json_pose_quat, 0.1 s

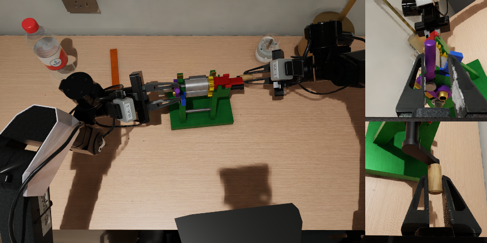R 429 -146 95, 23 86 -46, 90 -2 43, 15. L 373 43 163, 1 -100 9, -77 -7 -63, 26. Camera 100 56 683, 37 -4 -93, -12 -99 0
{"right": {"position": [0.429, -0.146, 0.095], "rotation": [0.206, -0.528, -0.670, -0.480], "gripper": 0.015}, "left": {"position": [0.373, 0.043, 0.163], "rotation": [0.311, 0.293, -0.608, 0.669], "gripper": 0.026}}

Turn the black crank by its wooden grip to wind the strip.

{"right": {"gripper": 0.010}, "left": {"position": [0.375, 0.043, 0.167], "rotation": [0.304, 0.292, -0.604, 0.676], "gripper": 0.029}}
